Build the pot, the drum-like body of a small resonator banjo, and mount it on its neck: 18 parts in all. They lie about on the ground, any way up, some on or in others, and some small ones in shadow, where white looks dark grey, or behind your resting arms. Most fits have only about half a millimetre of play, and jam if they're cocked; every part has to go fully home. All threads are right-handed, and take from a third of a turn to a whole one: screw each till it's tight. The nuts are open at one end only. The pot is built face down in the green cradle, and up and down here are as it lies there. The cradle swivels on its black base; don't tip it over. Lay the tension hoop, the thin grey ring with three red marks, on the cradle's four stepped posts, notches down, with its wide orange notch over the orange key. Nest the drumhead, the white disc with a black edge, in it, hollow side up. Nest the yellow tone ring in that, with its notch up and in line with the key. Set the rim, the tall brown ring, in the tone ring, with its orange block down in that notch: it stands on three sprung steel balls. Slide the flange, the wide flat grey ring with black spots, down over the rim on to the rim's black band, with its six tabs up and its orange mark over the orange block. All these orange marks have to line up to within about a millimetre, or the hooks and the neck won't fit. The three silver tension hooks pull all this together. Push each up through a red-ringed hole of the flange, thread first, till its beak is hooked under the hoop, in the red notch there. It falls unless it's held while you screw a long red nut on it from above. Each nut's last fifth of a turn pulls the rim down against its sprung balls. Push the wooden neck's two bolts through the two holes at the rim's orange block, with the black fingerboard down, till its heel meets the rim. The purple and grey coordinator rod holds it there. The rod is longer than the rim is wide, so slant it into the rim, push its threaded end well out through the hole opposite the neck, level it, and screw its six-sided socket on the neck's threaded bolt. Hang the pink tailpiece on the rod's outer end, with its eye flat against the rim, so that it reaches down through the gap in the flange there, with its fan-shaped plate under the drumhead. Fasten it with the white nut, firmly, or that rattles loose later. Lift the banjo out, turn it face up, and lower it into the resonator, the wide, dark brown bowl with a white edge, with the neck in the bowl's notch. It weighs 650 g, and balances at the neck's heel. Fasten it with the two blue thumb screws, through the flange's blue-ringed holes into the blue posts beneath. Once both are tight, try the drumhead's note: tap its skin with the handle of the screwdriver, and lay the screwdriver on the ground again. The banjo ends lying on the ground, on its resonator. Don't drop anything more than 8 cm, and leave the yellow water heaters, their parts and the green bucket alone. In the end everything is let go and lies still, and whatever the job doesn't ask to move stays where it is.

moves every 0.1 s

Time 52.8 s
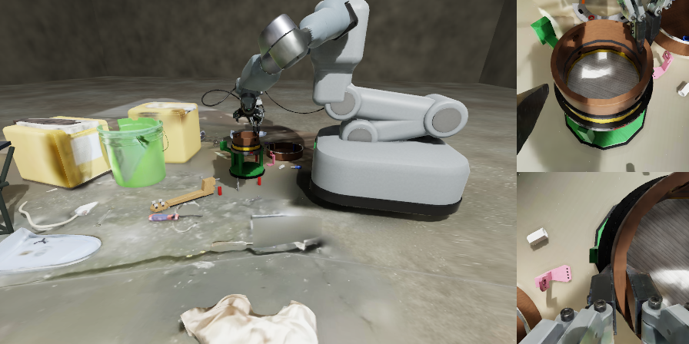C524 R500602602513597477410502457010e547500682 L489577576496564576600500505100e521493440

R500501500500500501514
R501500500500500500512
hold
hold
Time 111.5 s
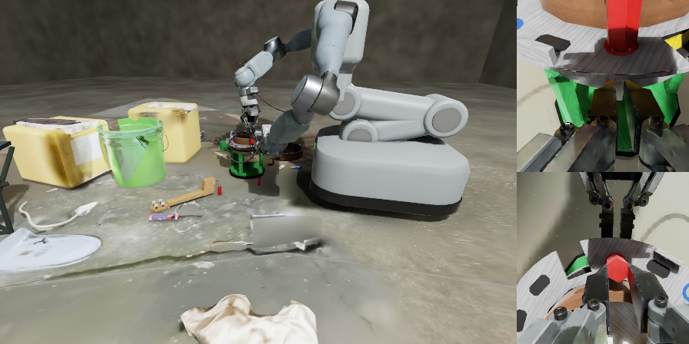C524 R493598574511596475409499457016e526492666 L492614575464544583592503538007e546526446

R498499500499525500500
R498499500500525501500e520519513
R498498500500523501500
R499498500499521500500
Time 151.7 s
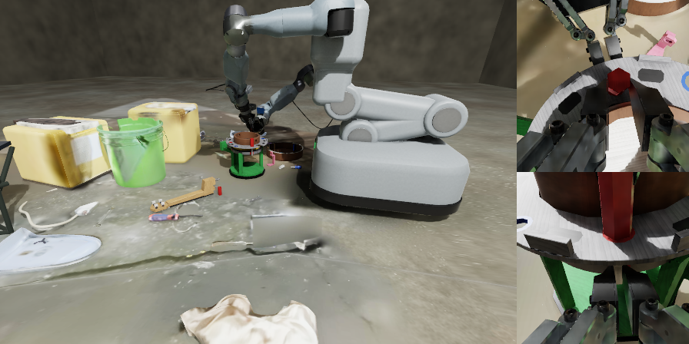C524 R491615616476543413403499526008e580528677 L491598616523587543586503448015e482477512

L499501501499524500500
L499501501499524500500
L499500501499524500500e504512522
L499500501500524500500e506518521
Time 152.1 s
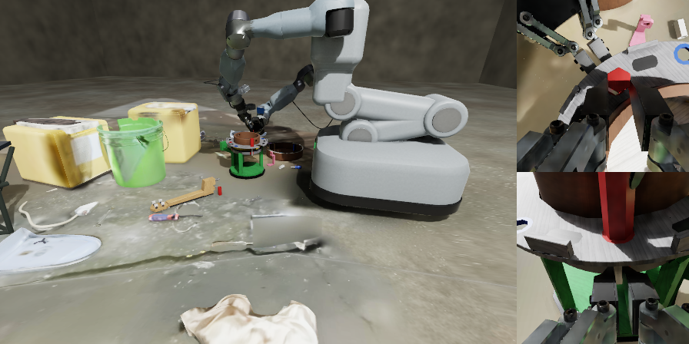C524 R491615615476543413403499526007e580528677 L491598616537588529558503419015e484480523

L499500502500522499500
L499501501499521500500
L499501501499512500500e505512513
Le502509501
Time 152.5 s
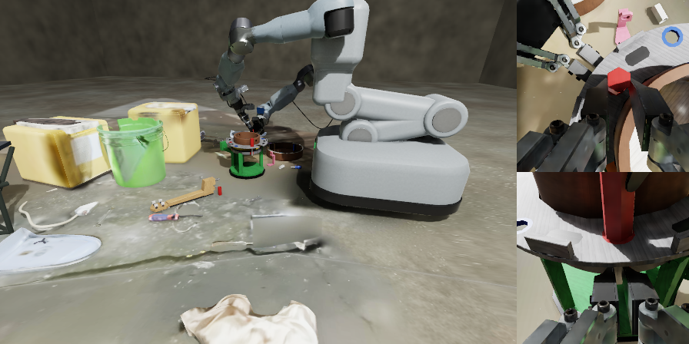C524 R491615616476543413403499526007e580528677 L491599616543588519537502407015e486485530

hold
hold
hold
L501500500500500500514
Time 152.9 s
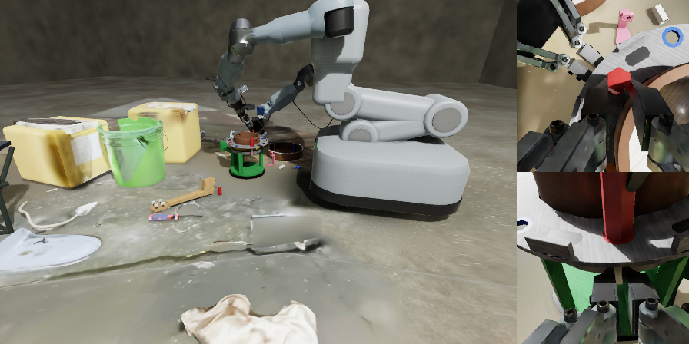C524 R491615616476543413403499526008e580528677 L491599616544588519538502407015e486486530

L501500500500500500506
hold
hold
hold
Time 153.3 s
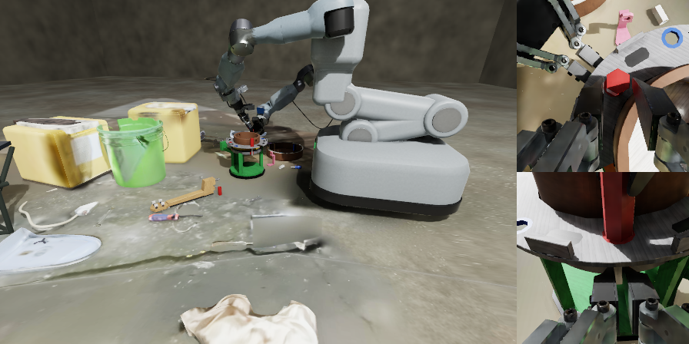C524 R491615616476543413403499526008e580528677 L491599616544588519538502407022e486485530

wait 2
L499490500499506506500
L499481500497512512500
L502483503496520519500e500499501
L506492505497524522500e503518500
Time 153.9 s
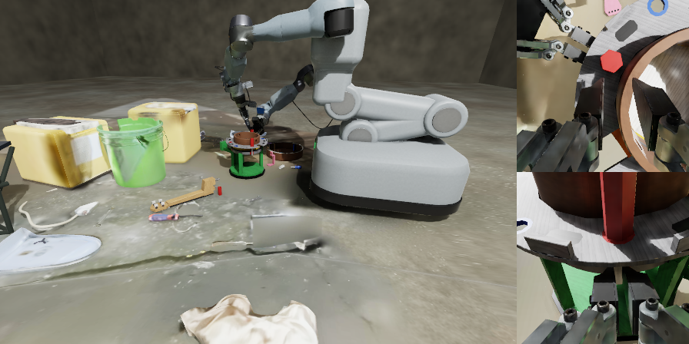C524 R491615616476543413403499526008e580528677 L488595614524597506518502402021e485483530

L513497508500526523500
L512498506501528525500
L511498503502530526500
L513499503504530526500
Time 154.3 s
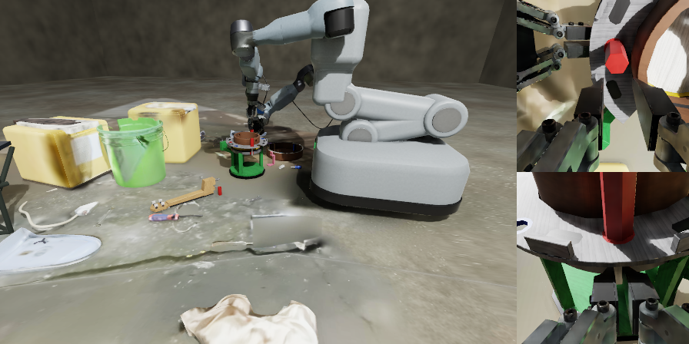C524 R491615616476543413403499526008e580528677 L488594617487599505478502403021e486486530

L510500499507530526500
L509500497510529524500
L508501494509524519500e496510476
L508502493506520515500e498520474
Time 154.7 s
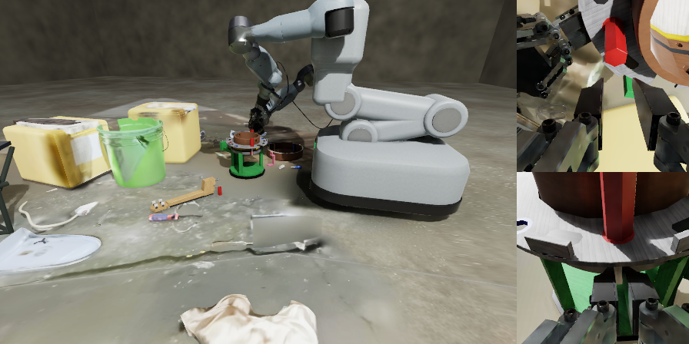C524 R491615616476543413403499526008e580528677 L488593617460587528443500418021e485485525

L510504495503510506500
L508503497
hold
hold
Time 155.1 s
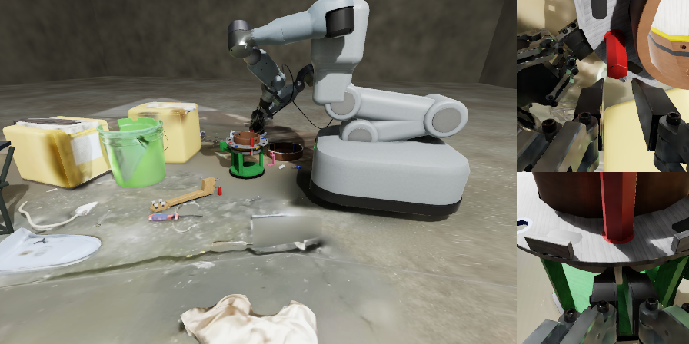C524 R491615616476543413403499526008e580528677 L490594616459586531438499421021e485488522

hold
L500504500500498500500
L500507500500497500500
L501508500500497500500e505523495
L501508500e505526491
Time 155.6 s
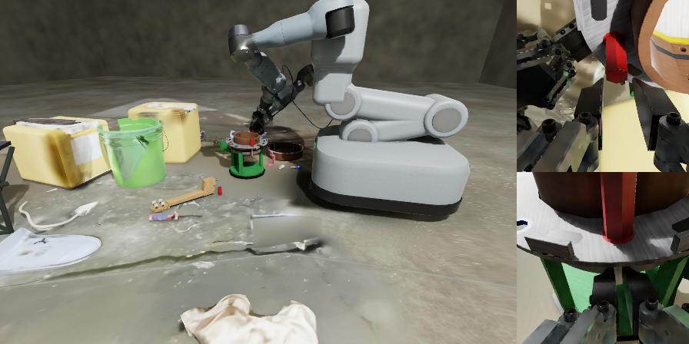C524 R491615616476543413403499526008e580528677 L490596617458585530441499420021e485492522

L502510500
L501508500
L499505500
L500503500e504513494
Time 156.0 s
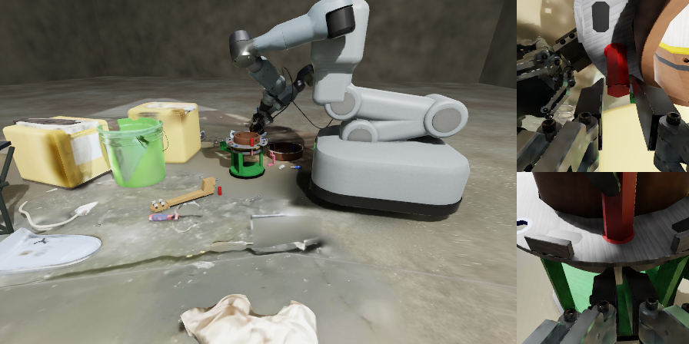C524 R491615616476543413403499526008e580528677 L490598616458586530441500419021e486496520

Le503512494
L501502499500499499495
L500500500500500500495
L500500500500500500491
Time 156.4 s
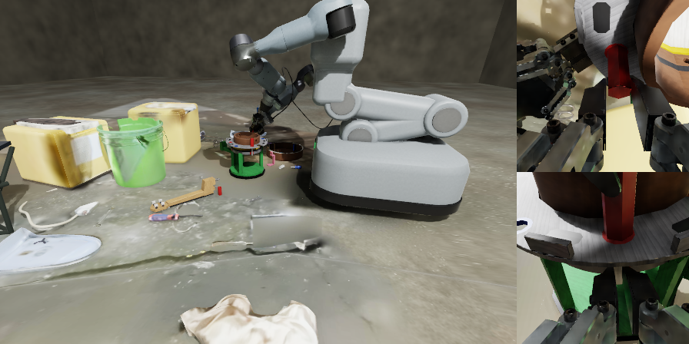C524 R491615616476543413403499526008e580528677 L490599617458586530441500419017e487499519

L500501500500500500491
L500501499500500500493
L500500500500500500495
L500500500499500500495
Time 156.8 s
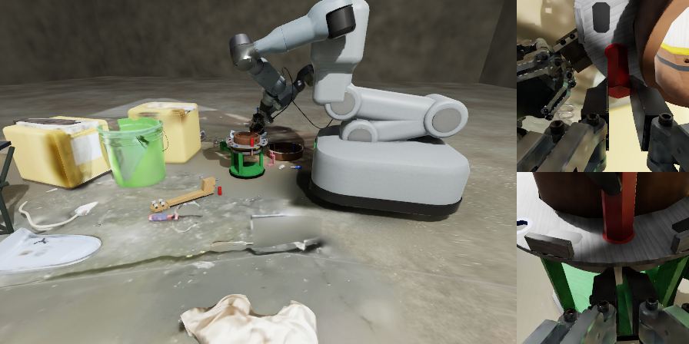C524 R491615616476543413403499526008e580528677 L490599617458586530441500419015e487499519

L500501499499500500506
hold
hold
hold
L500500500500509500500
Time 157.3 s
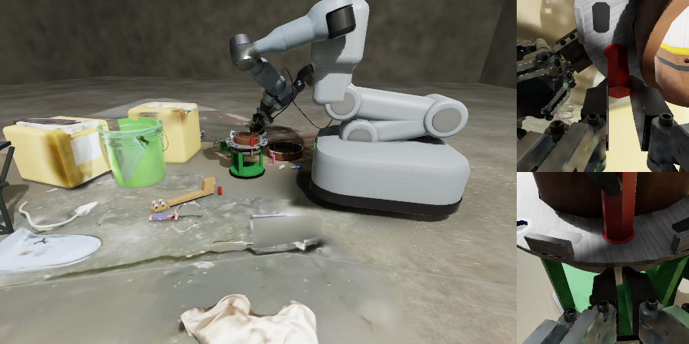C524 R491615616476543413403499526008e580528677 L490599617459586531439499421015e487498518

L500501500500518500500
L499500499500523500500
L499500499499524500500e495489475
L499500499499525500500e497491476
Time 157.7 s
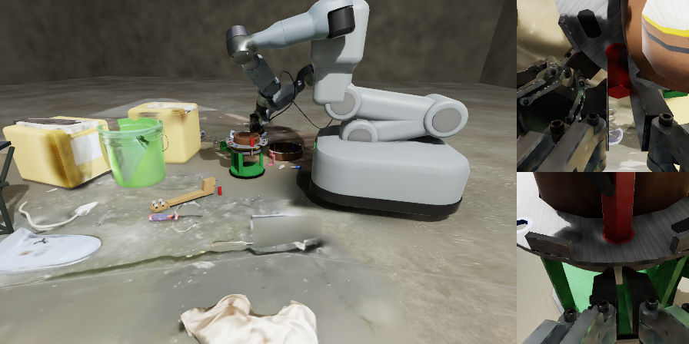C524 R491615616476543413403499526008e580528677 L490599617469586541419499441015e485493511

L499500499500524499500
L499500499499524500500
L499500499499524500500
L499500499499524500500e497485494
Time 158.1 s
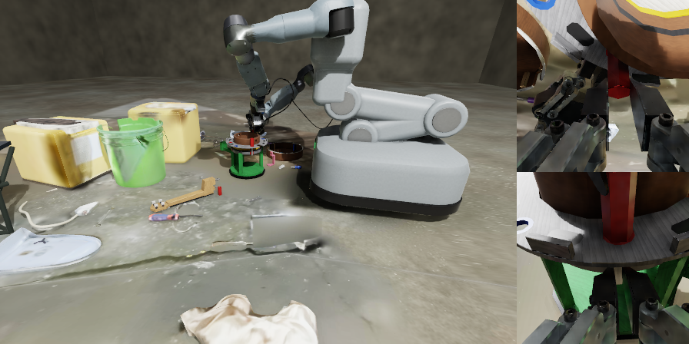C524 R491615616476543413403499526008e580528677 L491599617488586549402499478015e483484507

L499500499499524500500e498487497
L499501500500524500500
L499501500500524500500
L498501499499524501500
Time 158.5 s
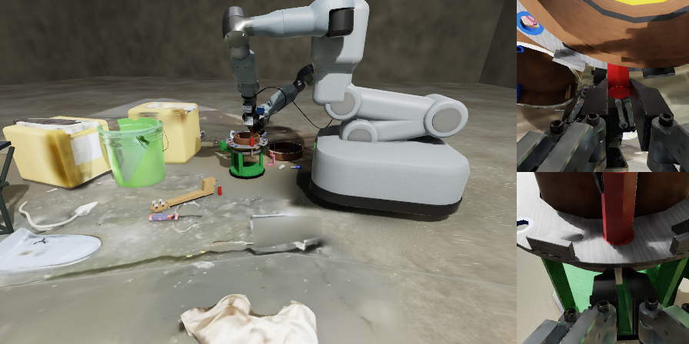C524 R491615616476543413403499526007e580528677 L491599617506587550401499513016e482479508

L498501499499525501500
L498501500499524500500e500496512
L498501500499522500500e501502511
L499501501500511500500
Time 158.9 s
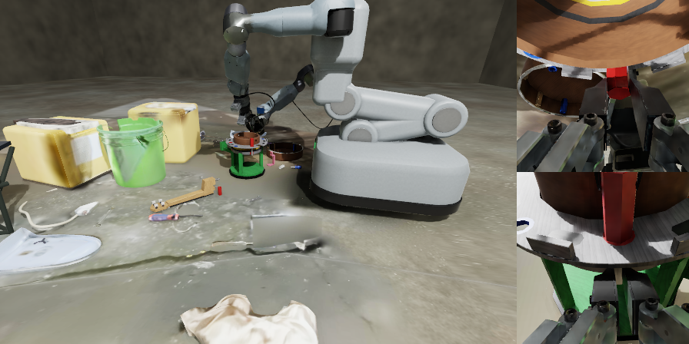C524 R491615616476543413403499526007e580528677 L491599617520587545410499543017e482476513

hold
hold
hold
R500500501500500501516 L500501501500500500514
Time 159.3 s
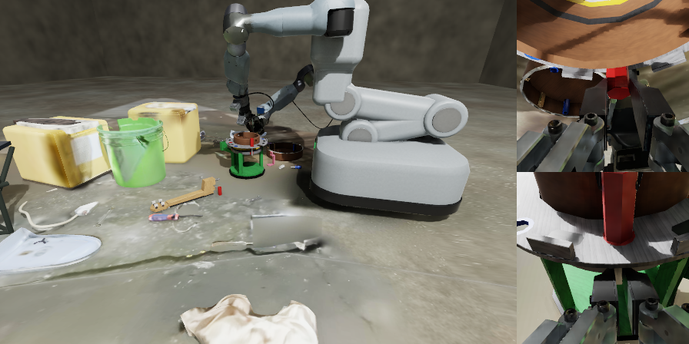C524 R491615616476543413403499526008e580528677 L491599617521587544410499545018e482476513

R500500501500500501516 L500501501500500500509
R500501500500500500513 L500500500500501500506
R501502500
R502502501
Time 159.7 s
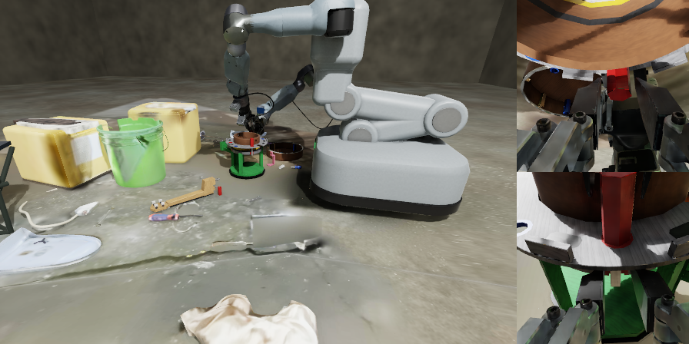C524 R490615616476543413403498526022e580528677 L491599617522587544411499545026e482476513

R502501501
R502501501
R502502501
R502502501
R502502501
R502502501
R502502501
R502501500
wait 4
R504495512 L499491499
R507490523 L499481498
R502487532502504499500 L496473491
R496487532503508497500 L493470484e499486472
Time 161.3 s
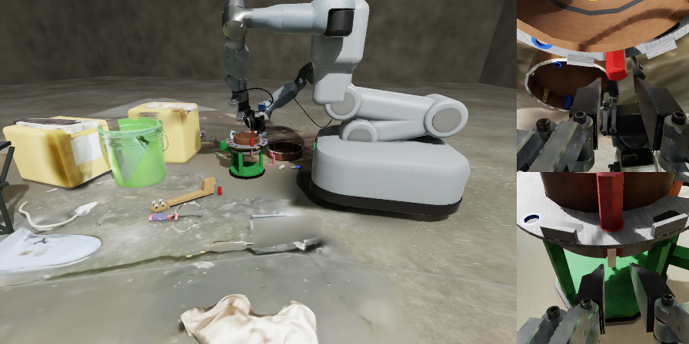C524 R492611625474545415404500529022e584524681 L489592614522587544411499546026e482471509

R485489532504517494492 L488478470500498500500e501490461
R475490533505524491492e527484512 L486485463501497500500
R473491531506527489488e527485510 L485494453500496499515
R470490529506528490493 L483498449500496499515
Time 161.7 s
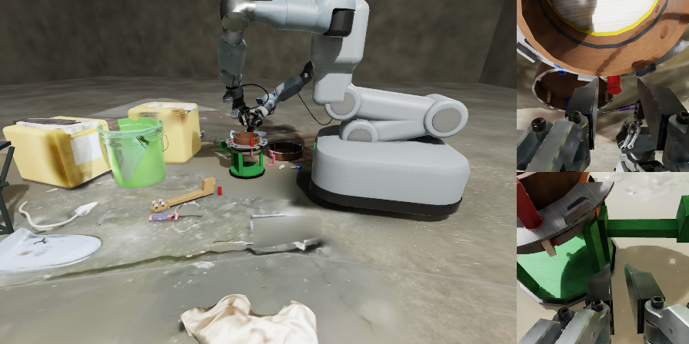C524 R481609640453557432422508562010e592518685 L483587598520587545409499542033e483467493

R470490527506528490493 L482500447500496500512
R470490526506528490500 L482500447500496500500
R470492519506528490494 L483500447499496499510
R471495512506528489500 L481500447499496499509
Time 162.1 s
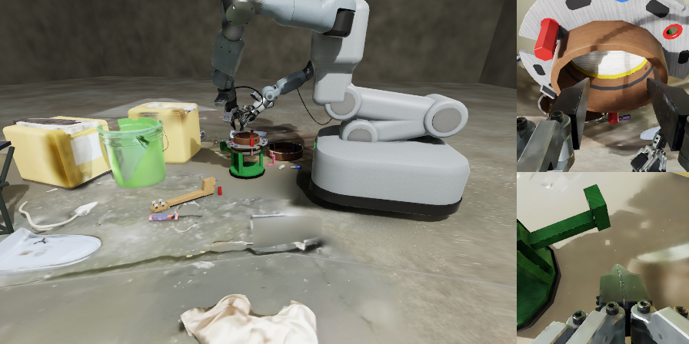C524 R469607651441571463457511590000e595516686 L475587577518587546407500537046e488464477

R473499494506526490500 L481500450500496500513
R473501482505525491500 L482500451500496500508
R476505474504523492500 L484503456500497500508
R477507474504521493500 L483505460500497500500
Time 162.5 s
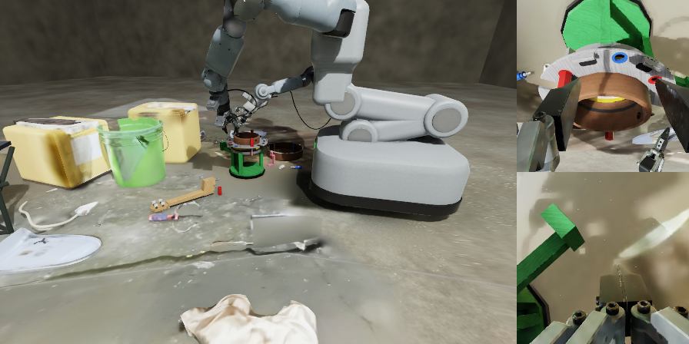C524 R460610647443582491494506600000e589529676 L469587558516587547406499533057e494463465

R479509475504519493500e458515483 L485510463500496500500
R481513478504516493500 L485514463500496500500e511510481
R483521480503512496500 L487528464500496499500e507518487
R486528484502508498500 L486539465500495499500
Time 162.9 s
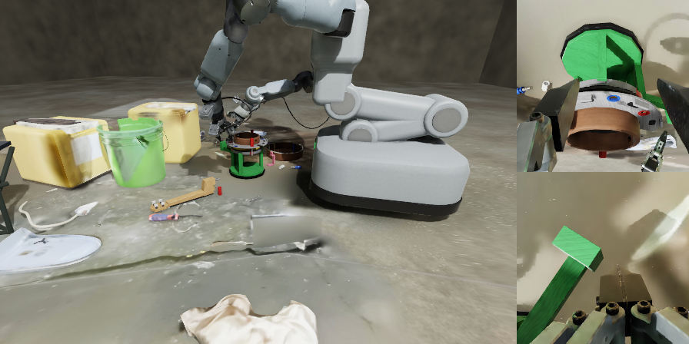C524 R454615638449586506514502599000e576536667 L464593546514587548405499530059e497466460

R485523484502502501500e475501491 L488547467499495500500
R480513481501498503500e475493500 L488549467499495500500
R476504479502495504500 L490550469499495499500
R474501474501494505500 L489551468499495499500
